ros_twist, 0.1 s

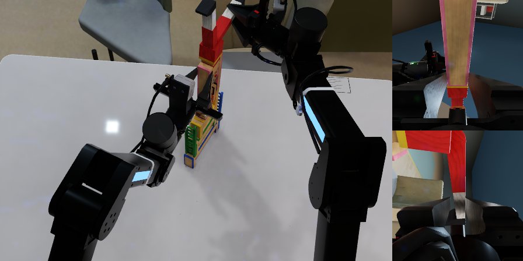R 644 -117 447, 69 73 1, -6 4 100, 22. L 539 -53 363, 82 -51 25, 53 85 -1, 31. Camera 6 -11 1023, 50 -2 -86, -4 -100 1

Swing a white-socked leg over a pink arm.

right_twist: {linear: {x: 0.001, y: 0.001, z: -0.004}, angular: {x: 0.04, y: 0.09, z: 0.00}}
right_gripper: {position: 0.022}
left_twist: {linear: {x: 0.000, y: 0.000, z: 0.000}, angular: {x: 0.00, y: 0.00, z: 0.00}}
left_gripper: {position: 0.000}
